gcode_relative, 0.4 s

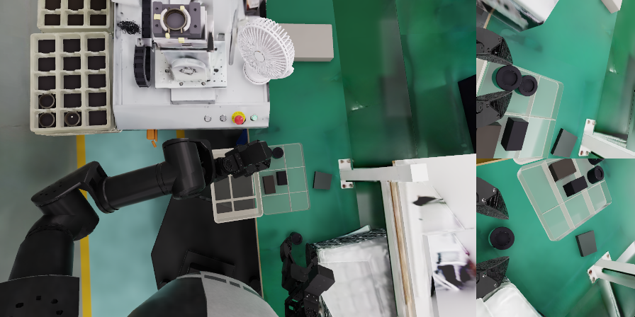R 179 -217 53, 61 -5 -79, -9 -100 0, 54. L 415 -31 47, 45 -54 -71, -76 -64 0, 37. Camera 279 79 884, 11 -4 -99, 31 -95 7

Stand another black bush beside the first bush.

T1 G91 G1 X0.0 Y0.0 Z0.0 A0.0 B0.0 C0.0 S54.2
T2 G91 G1 X0.0 Y0.0 Z-13.6 A0.0 B0.0 C0.0 S24.0
